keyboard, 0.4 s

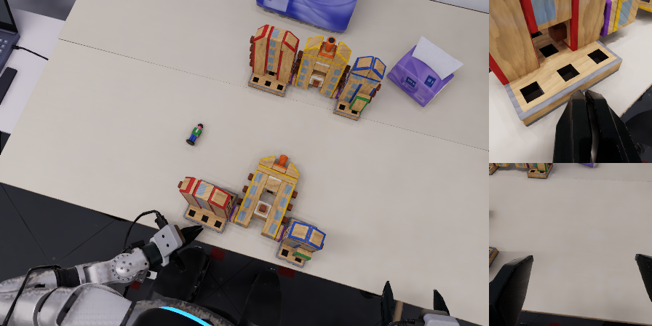R 302 714 -28, 16 44 89, 98 0 -18, 82. L -104 843 98, 76 42 49, 53 1 -85, 2. Camera 857, 0 96 29, 100 0 0

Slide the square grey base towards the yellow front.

L> d11 w34 e1 x1
